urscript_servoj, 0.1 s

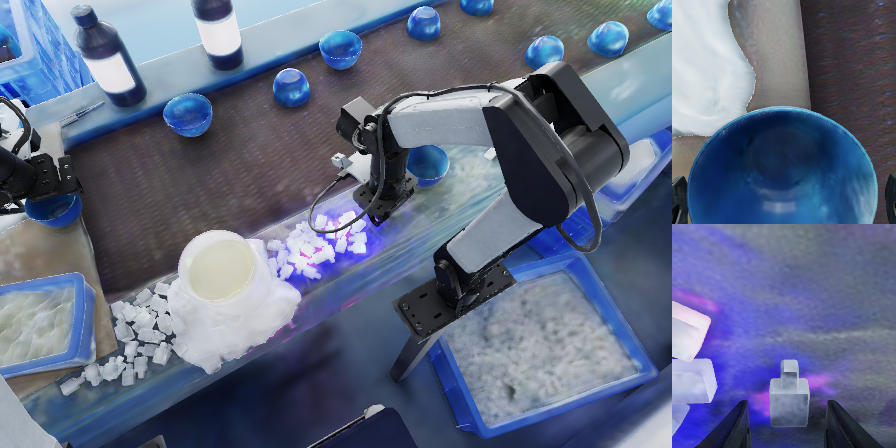R joints 9 81 38 -49 0 -7, 190 -281 16, -3 -1 -100, 27 -96 0, 38. L joints -9 129 109 -56 0 0, 493 235 66, 25 -4 -97, -15 -99 0, 98. Camera -121 -4 712, 42 -24 -87, -50 -87 0
servoj([0.1500, 1.4134, 0.6658, -0.8536, -0.0002, -0.1245]) # right
rq_move(157) # right
servoj([-0.1510, 2.2502, 1.9059, -0.9720, 0.0046, -0.0007]) # left
rq_move(0) # left

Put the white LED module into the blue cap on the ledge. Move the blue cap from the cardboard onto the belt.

servoj([0.1459, 1.4149, 0.6668, -0.8299, -0.0019, -0.1208]) # right
rq_move(159) # right
servoj([-0.1494, 2.2539, 1.8729, -0.9429, 0.0058, 0.0007]) # left
